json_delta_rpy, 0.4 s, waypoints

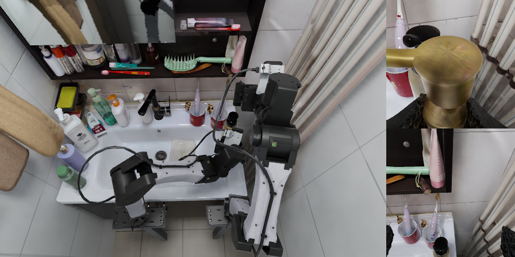R 265 -221 483, 93 -8 -37, -9 -100 0, 94. L 263 -199 193, 86 -39 -32, -40 -91 3, 32. Camera -160 -32 946, 53 -1 -85, -2 -100 -1

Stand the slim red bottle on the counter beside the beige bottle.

{"right": {"position": {"x": 0.0, "y": 0.0, "z": 0.1}, "rotation": {"roll": 0.0, "pitch": -0.1, "yaw": 0.0}}, "left": {"position": {"x": -0.2, "y": -2.2, "z": -1.2}, "rotation": {"roll": -0.5, "pitch": 0.0, "yaw": -0.9}, "grip": 0.24}}
